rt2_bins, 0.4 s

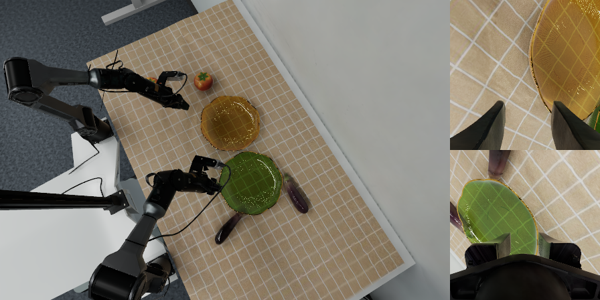R 307 -129 119, 43 -20 -88, -63 63 -45, 37. L 342 191 119, 50 -32 -80, 50 -65 57, 37. Camera 312 -214 942, 11 21 -97, 88 -47 0

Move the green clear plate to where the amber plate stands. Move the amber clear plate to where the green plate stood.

0 132 142 117 115 128 133 165 137 122 117 120 139 135 164
